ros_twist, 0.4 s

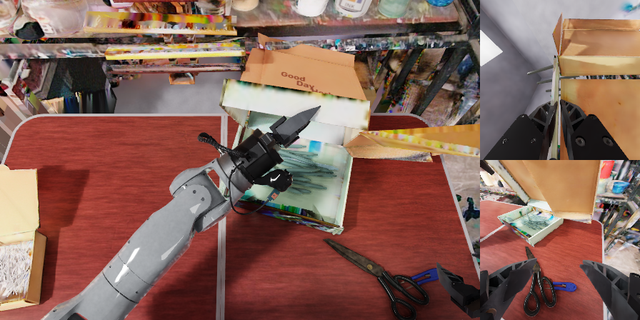R 250 -416 166, 75 29 -59, 35 -94 -1, 79. L 468 -130 349, 48 -78 40, 43 -18 -88, 4. Camera 103 -4 835, 48 0 -88, 0 -100 0

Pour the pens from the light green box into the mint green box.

right_twist: {linear: {x: 0.000, y: 0.000, z: 0.000}, angular: {x: 0.00, y: 0.00, z: 0.00}}
right_gripper: {position: 0.079}
left_twist: {linear: {x: 0.021, y: 0.119, z: 0.070}, angular: {x: 0.10, y: 0.55, z: 0.35}}
left_gripper: {position: 0.000}
